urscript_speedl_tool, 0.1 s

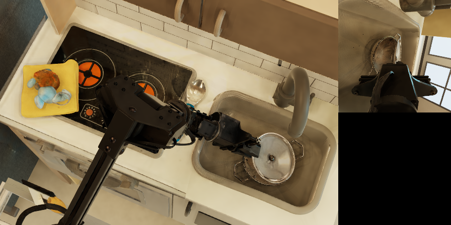R 153 910 239, 80 57 -19, 56 -82 -10, 5. Camera 989, 0 95 32, 100 0 0

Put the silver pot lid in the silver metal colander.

speedl(in_tool([0.001, -0.011, 0.004, 0.08, 0.00, 0.00]), a=5)
rq_move(104)
